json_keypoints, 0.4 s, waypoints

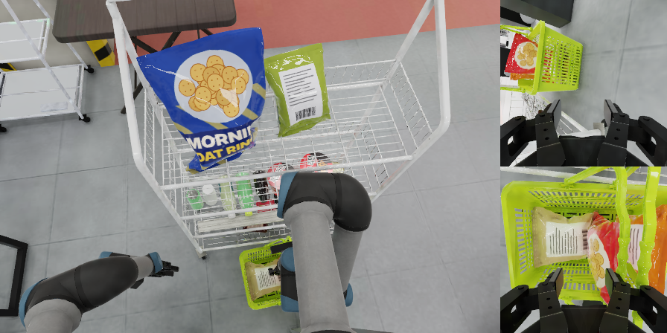R 295 -163 310, 0 0 -100, 10 -100 0, 50. L 374 301 200, -20 -82 -53, -15 56 -81, 50. Camera 152 1 1651, 42 -7 -91, -15 -99 1
{"right": {"points": [295.6, -163.6, 430.4, 291.7, -128.4, 310.5, 298.4, -198.2, 310.3]}, "left": {"points": [397.8, 399.5, 263.6, 369.0, 320.2, 171.4, 379.5, 280.9, 228.5]}}

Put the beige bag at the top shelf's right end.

{"right": {"points": [293.5, -161.3, 430.4, 289.5, -126.3, 310.5, 296.1, -195.9, 310.3]}, "left": {"points": [397.8, 399.5, 263.7, 369.0, 320.2, 171.5, 379.6, 281.0, 228.5]}}
